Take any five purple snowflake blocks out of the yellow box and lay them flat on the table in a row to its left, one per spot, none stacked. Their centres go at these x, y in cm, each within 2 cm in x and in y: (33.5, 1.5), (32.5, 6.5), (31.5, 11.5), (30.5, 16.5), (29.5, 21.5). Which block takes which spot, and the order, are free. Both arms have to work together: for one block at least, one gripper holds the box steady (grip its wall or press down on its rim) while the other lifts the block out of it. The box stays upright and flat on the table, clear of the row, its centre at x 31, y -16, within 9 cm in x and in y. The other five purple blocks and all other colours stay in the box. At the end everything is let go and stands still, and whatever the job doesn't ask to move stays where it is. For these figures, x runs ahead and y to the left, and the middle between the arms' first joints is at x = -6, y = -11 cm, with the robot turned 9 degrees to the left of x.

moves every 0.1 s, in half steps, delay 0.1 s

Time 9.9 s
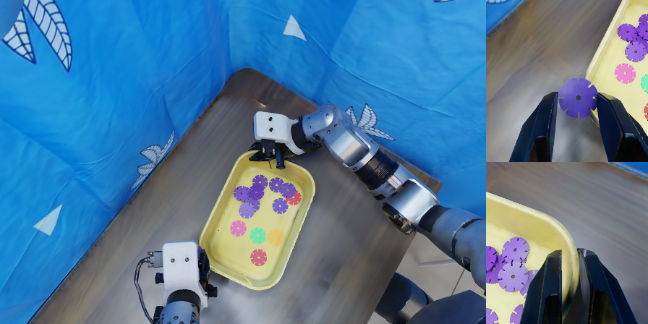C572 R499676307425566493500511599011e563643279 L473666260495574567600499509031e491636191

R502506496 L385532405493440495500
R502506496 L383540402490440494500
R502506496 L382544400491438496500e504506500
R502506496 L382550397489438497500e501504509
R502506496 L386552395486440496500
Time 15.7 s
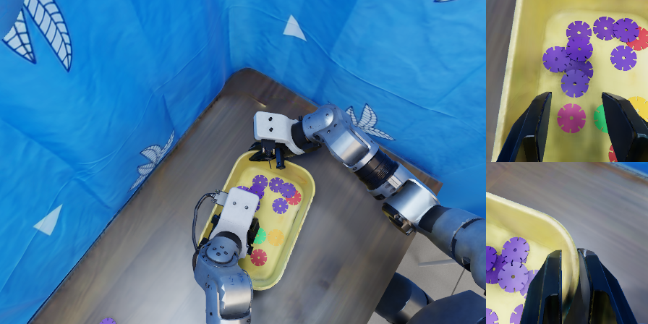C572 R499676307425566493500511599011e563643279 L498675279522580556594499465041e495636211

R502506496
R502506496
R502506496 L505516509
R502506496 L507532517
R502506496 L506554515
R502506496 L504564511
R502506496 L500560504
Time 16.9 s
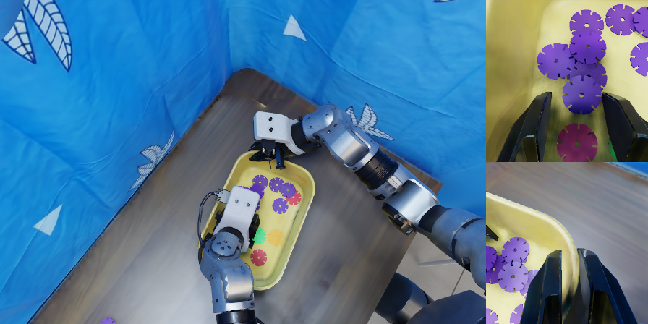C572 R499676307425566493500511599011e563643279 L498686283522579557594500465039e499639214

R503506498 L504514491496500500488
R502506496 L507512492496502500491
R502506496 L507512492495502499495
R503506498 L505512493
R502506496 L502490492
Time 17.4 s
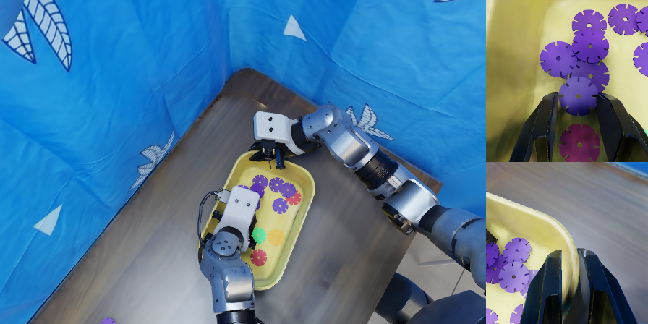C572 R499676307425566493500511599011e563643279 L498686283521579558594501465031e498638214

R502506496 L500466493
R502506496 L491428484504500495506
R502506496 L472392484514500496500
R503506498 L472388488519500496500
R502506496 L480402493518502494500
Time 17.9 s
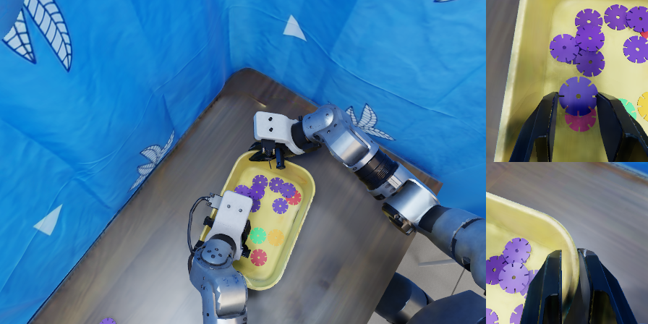C572 R499676307425566493500511599011e563643279 L494674278522579557594499466031e494636210

R502506496 L489436502514502496500
R503506498 L495460507511502498500
R502506496 L499476510507502500500
R502506496 L496480509507500500500
R502506496 L495482507505500501500
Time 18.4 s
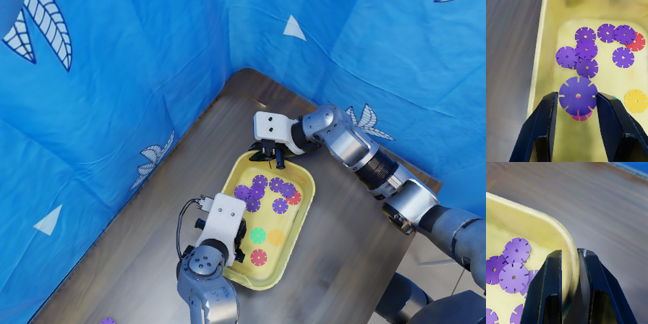C572 R499676307425566493500511599011e563643279 L493669277524577559593498465031e492633207

R502506496 L495482507505500501500
R502506496 L495486507
R502506496 L496492505
R502506496 L498496504
R502506496
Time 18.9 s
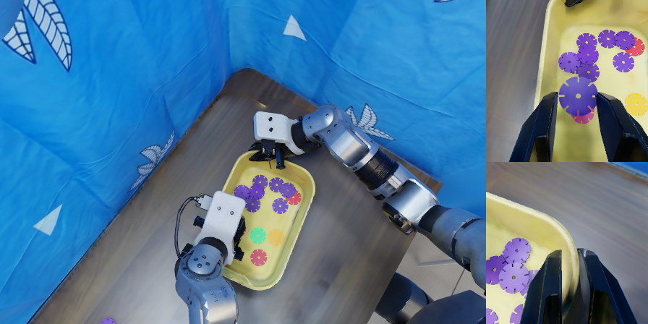C572 R499676307425566493500511599011e563643279 L493667278524576561593499464031e491633207

R503506498
R502506496
R502506496
R502506496 L479498484502488499500
R502506496 L458496467503476498500
R502506496 L424492438503456498500
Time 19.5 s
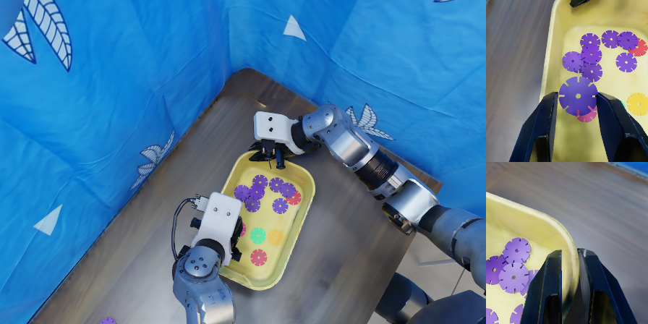C572 R499676307425566493500511599011e563643279 L489666275520575563596499471031e491633204

R502506496 L403490420505442497500
R502506496 L388500410502438499500
R502506496 L385510409499438498500
R502506496 L382528409495440499500
R502506496 L379544404491440496500
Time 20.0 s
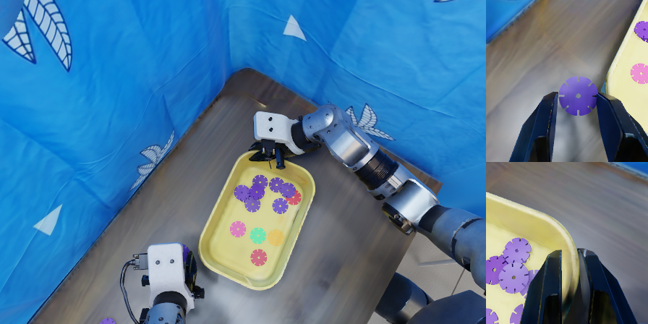C572 R499676307425566493500511599011e563643279 L465668257491575565599498516031e491636192

R502506496 L378552402487442498500
R502506496 L380556401487442498500
R502506496 L411568422487456498500e504510514
R503506498 L441574446491472501500
R502506496 L475564473494490501500
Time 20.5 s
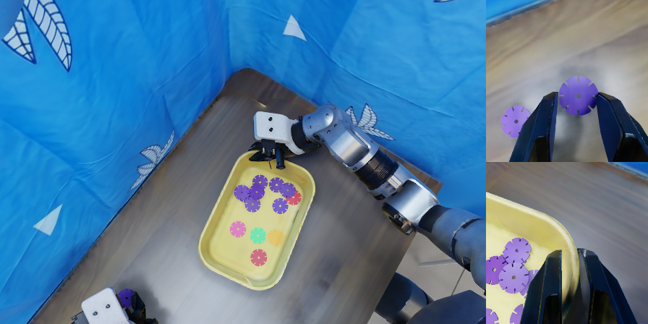C572 R499676307425566493500511599011e563643279 L444681242472580553586497551031e492636191

R502506496 L486548480495496503500
R503506498 L497528490497500502514
R502506496 L500518493496502500511
R502506496 L503510494496502500506
R503506498 L504508495
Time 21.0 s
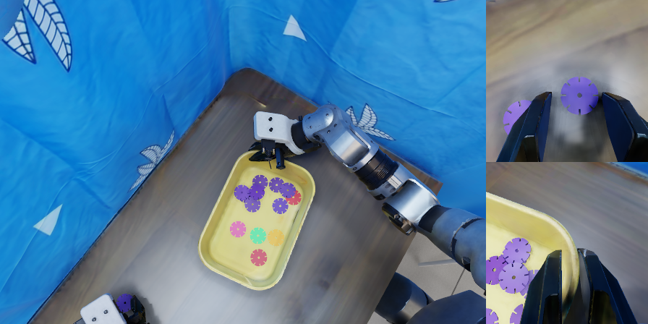C572 R499676307425566493500511599011e563643279 L442686240470580552585498553041e492638193

R502506496 L503506498
R502506496 L503506498
R502506496 L503506498
R502506496 L502504496
R502506496 L502504496
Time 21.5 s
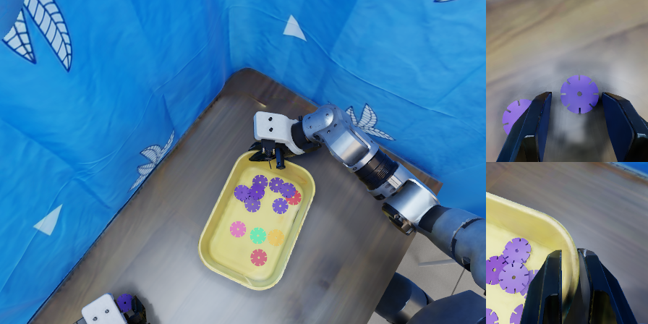C572 R499676307425566493500511599011e563643279 L442687239470580552585499552041e492638193

R502506496 L502504499
R503506498 L501504497
R503506498 L501504497
R502506496 L501504497
R502506496 L501504497
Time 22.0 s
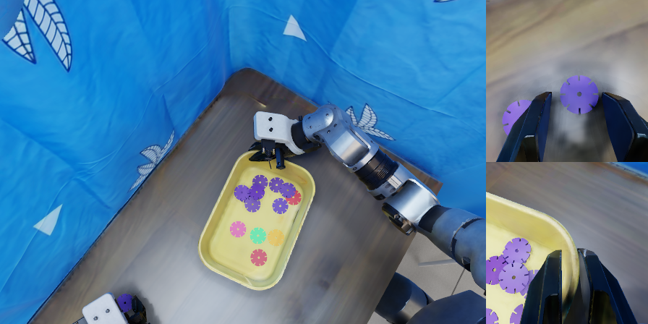C572 R499676307425566493500511599011e563643279 L442687240470580552586499552041e493638193

R502506496 L501502497
R502506496 L502502496
R503506498 L502502499
R502506496496500498514 L502486499
R502506496 L501472497
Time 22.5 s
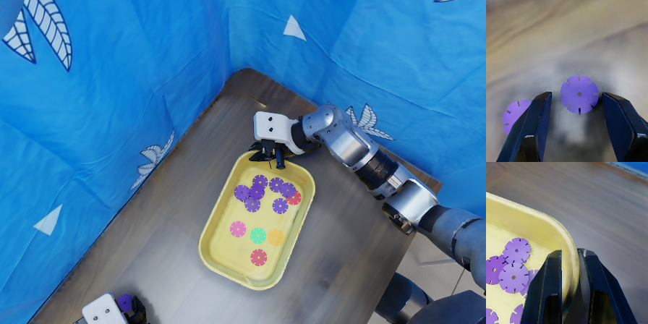C572 R499677307425566492500511599013e563643279 L442687239470581551585499552041e492638193

R503502498497500499511 L519446512503508501500
R495486503 L530422529506516503500
R500466504 L569418559512532505500
R508448507 L600426576514544504500
R518428508504506502508 L617432587515552505500
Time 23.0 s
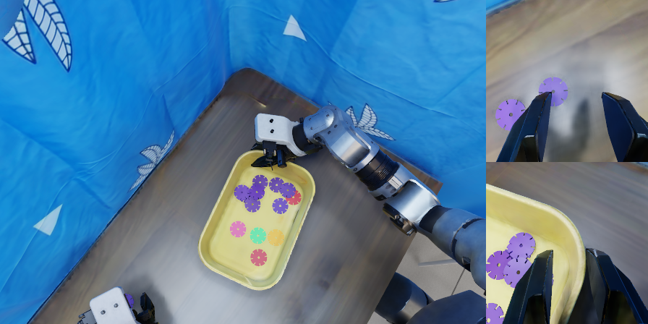C572 R500676306426567491500513599024e564644278 L451677243476581554591499542041e492637190

R526420508504510502508 L622434586515554505500
R536426514510528510505 L626448586512558505500
R543436522515546514500 L630454589511564503500
R543442526520556518500 L628470585505568501500
R542442533523558519500 L629486582501570502500
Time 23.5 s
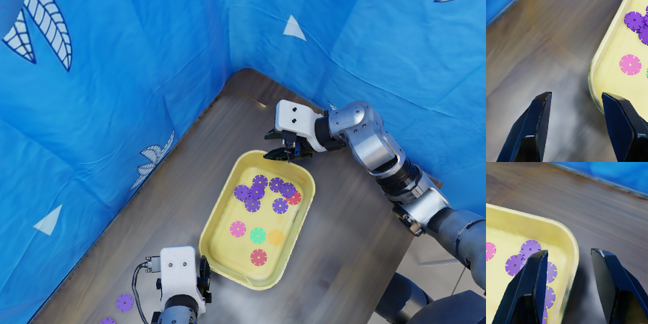C572 R507661308422561511520508598032e568646277 L480666263504577564600499495041e492637195

R536456530520548514500 L629496578501570502500
R528468525515536510500 L622502575498568501500
R517484518509522504500 L609520568498560504500
R511494512504512500500 L599538563494550506500
R507500508502506499500 L567548544494530506500e533512557
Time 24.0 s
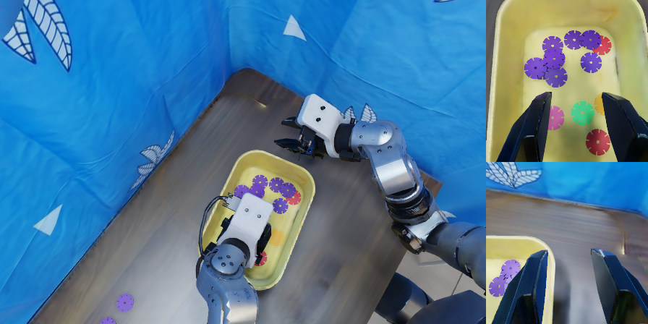C572 R511655311422553533540502592032e568649272 L506668277532578554587498451041e493634208

R506500506 L540544532497516506500e530514540
R503500505 L511522519500506504500
R503500505 L502504511
R503500505 L501492509
R502500503 L502488511507502500500
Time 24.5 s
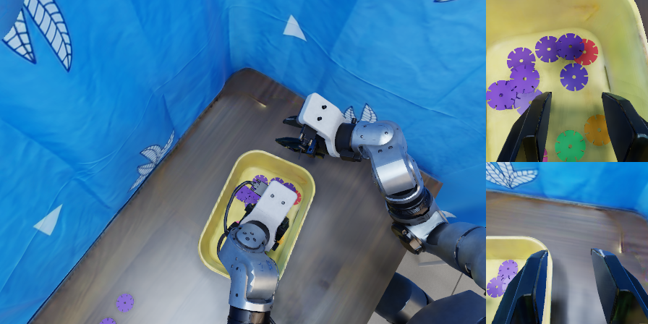C572 R511655312423553535542502591032e568649272 L513677281535581546582497443041e498636216

L501488509505502501500
L502486511507502500500
L502488508
L502490508
L500494504
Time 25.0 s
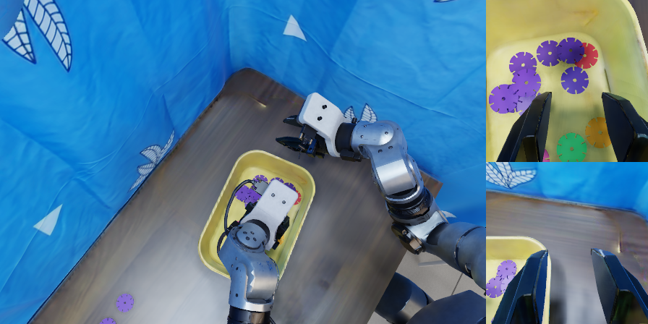C572 R512655312423553535542501591032e568649272 L513675281536580548581498442041e498636216

hold
hold
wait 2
L507514508
L514530515
L514550515
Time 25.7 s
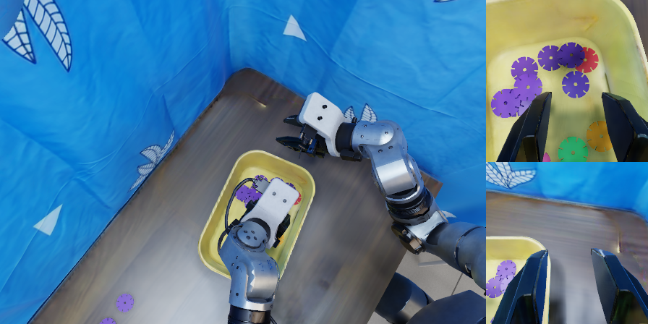C572 R512654312423553535542501591032e568649272 L514676283536579549581499442041e498636216

L510562510
L502558503
L499548498
L499532494
L501518495
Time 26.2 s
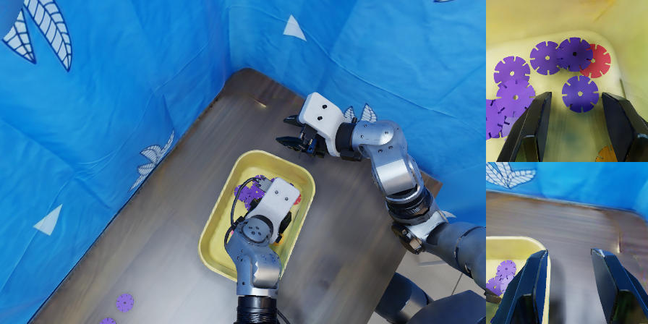C572 R512654312423553535542501591032e568649272 L515686285535580549582499442041e502639219

L503512494497502499494
L503512494496500500494
L503512494496500500488
L503510494496500500490
L502510492496500500495
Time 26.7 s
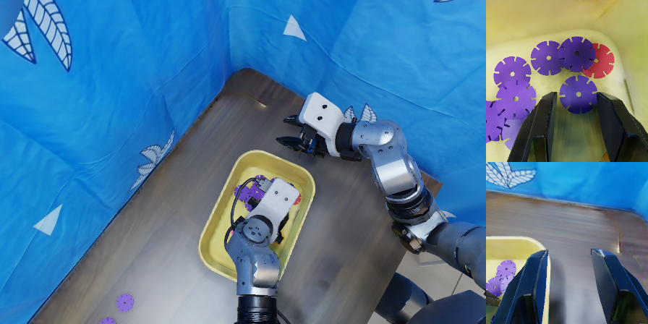C572 R512654312423553535542501591032e568649272 L515686286535579550581501442031e503639219

L502510492
L500488493
L498466492
L488428486503500494500
L472392488513500490500
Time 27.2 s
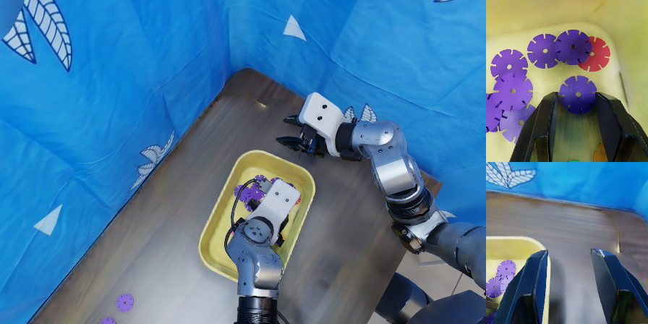C572 R512655312423553535542501591032e568649272 L513683283534581547582499443030e501638217

L473390490516502488500
L483404494515504489500
L493438500512504493500
L499464505508502498500
L501480506506502499500
